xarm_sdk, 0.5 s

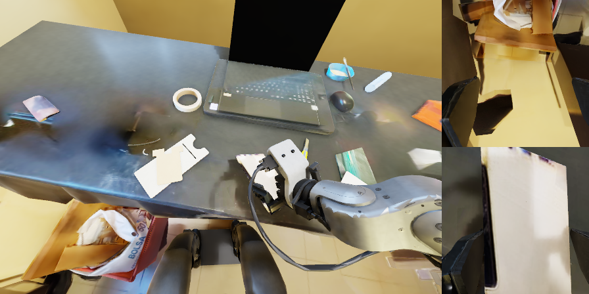R 226 -125 60, 44 22 -87, 41 -91 -2, 72. L 119 441 51, 1 24 -97, -100 10 1, 78. Camera 153 3 381, 45 -6 -89, -4 -100 5
right.set_servo_cartesian([226.2, -125.4, 59.7, -178.6, -29.0, 23.4])
right.set_gripper_position(766)
left.set_servo_cartesian([119.0, 440.9, 51.5, 179.1, 14.1, -95.9])
left.set_gripper_position(833)

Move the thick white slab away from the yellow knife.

right.set_servo_cartesian([221.6, -122.9, 53.3, -179.4, -29.5, 47.2])
right.set_gripper_position(643)
left.set_servo_cartesian([169.8, 373.0, 68.4, 179.6, 5.3, -87.0])
left.set_gripper_position(850)
